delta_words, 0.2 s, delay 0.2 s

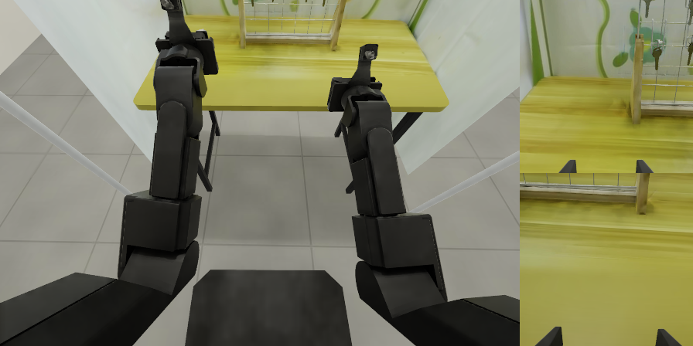R 208 347 462, 1 27 96, 100 -1 -1, 48. L -138 239 473, -1 4 100, 100 0 1, 29. Base. Camera 465, -1 87 50, 100 1 0

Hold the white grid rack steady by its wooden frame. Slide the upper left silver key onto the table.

R up 5 away 4 tipaway 0 L right 11 up 16 away 3 tipaway 1 open 1
